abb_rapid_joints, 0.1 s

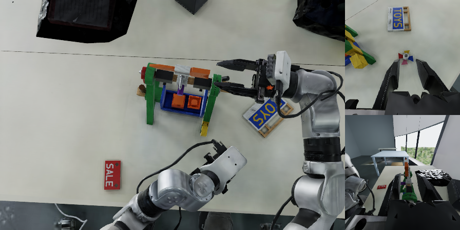R joints -77 -47 38 42 64 10 78, 364 -50 274, 7 100 0, 100 -7 3, 31. L joints -35 -9 -33 -18 -54 86 49, 237 -112 49, 50 -50 -71, -70 -72 1, 32. Camera 145 19 834, 24 2 -97, 10 -100 0
T_ROB_R: MoveAbsJ [-76.8,-47.3,37.9,42.2,63.6,9.9,78.1], vmax, fine, tool0;
T_ROB_R: g_MoveTo 31.4;
T_ROB_L: MoveAbsJ [-34.6,-8.8,-33.2,-17.8,-54.3,85.8,48.9], vmax, fine, tool0;
T_ROB_L: g_MoveTo 32.0;

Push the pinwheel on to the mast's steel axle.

T_ROB_R: g_MoveTo 32.2;
T_ROB_L: MoveAbsJ [-35.9,-5.3,-38.3,-12.9,-50.2,76.7,43.3], vmax, fine, tool0;
T_ROB_L: g_MoveTo 33.5;
